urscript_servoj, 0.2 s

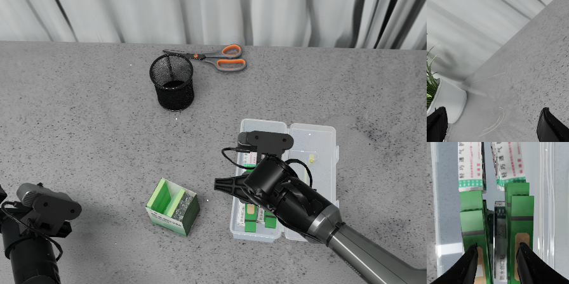R joints 44 99 -85 -14 68 52, 300 -56 73, 32 -3 -95, -8 -100 1, 31. L joints -40 46 -33 77 66 -38, 253 349 188, 87 44 -23, 8 -57 -82, 74. Camera 3 5 859, 45 4 -89, 4 -100 -2
servoj([0.7595, 1.7307, -1.4787, -0.2481, 1.1906, 0.9139]) # right
rq_move(176) # right
servoj([-0.7015, 0.8017, -0.5748, 1.3428, 1.1603, -0.6639]) # left
rq_move(66) # left

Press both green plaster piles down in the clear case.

servoj([0.7631, 1.7320, -1.4704, -0.2488, 1.1777, 0.9201]) # right
rq_move(178) # right
rq_move(65) # left
